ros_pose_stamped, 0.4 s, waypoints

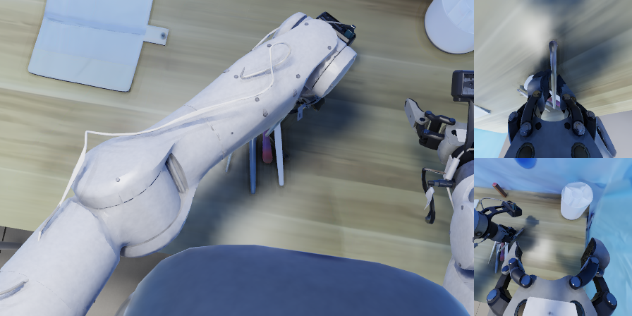R 455 -239 205, 80 14 -58, 16 -99 -2, 121. L 474 -32 24, 4 -2 -100, -48 -88 0, 8. Camera 188 26 1030, 16 3 -99, 18 -98 0
right_pose: {position: {x: 0.4555, y: -0.2389, z: 0.2049}, orientation: {x: -0.886, y: -0.065, z: -0.457, w: 0.046}}
right_gripper: {position: 0.1206}
left_pose: {position: {x: 0.4738, y: -0.0317, z: 0.0239}, orientation: {x: 0.968, y: -0.249, z: 0.021, w: 0.005}}
left_gripper: {position: 0.0085}

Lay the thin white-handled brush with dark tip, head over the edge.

left_pose: {position: {x: 0.4734, y: -0.0312, z: 0.0624}, orientation: {x: 0.968, y: -0.249, z: 0.017, w: 0.006}}
left_gripper: {position: 0.0000}
